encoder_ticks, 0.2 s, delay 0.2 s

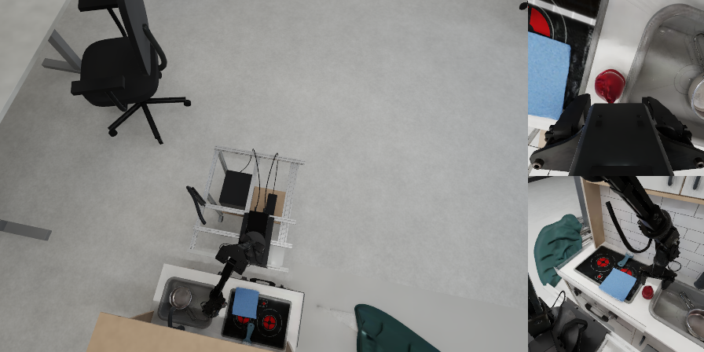R joints -21 12 33 -1 43 -38, 261 -109 136, 0 -1 -100, 28 -96 1, 49. Camera 110 68 1434, -32 -6 -94, -17 99 0
1805,2184,2425,2042,2541,1614,49

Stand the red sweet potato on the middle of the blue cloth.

1814,2185,2433,2049,2536,1614,49
